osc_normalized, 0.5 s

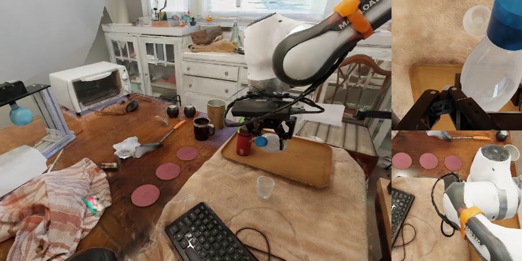R 455 -22 160, -22 -6 -97, 97 -4 -22, 53. Camera 378 525 532, 45 -72 -53, -85 -52 -2

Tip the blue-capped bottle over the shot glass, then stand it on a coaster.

[0.276, 0.229, 0.052, 0.370, -0.117, -0.043, 0.69]
